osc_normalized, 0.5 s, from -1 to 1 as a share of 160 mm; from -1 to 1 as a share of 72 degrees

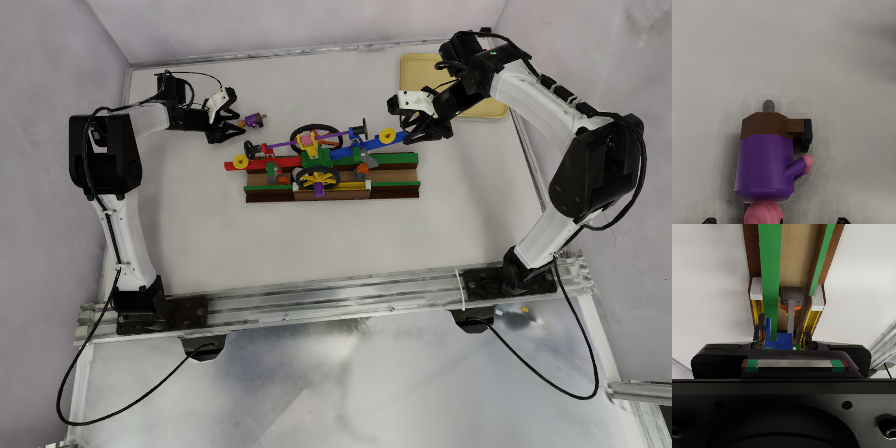R 322 -187 183, 2 62 -79, -100 1 -1, 38. L 501 226 28, 23 -79 -57, -96 -29 3, 52. Camera -145 5 885, 36 -2 -93, -9 -100 -2

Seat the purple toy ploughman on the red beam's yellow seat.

[0.004, 0.039, -0.044, 0.003, -0.002, -0.004, 0.17, 0.025, -0.074, -0.060, 0.002, 0.003, -0.005, -0.10]
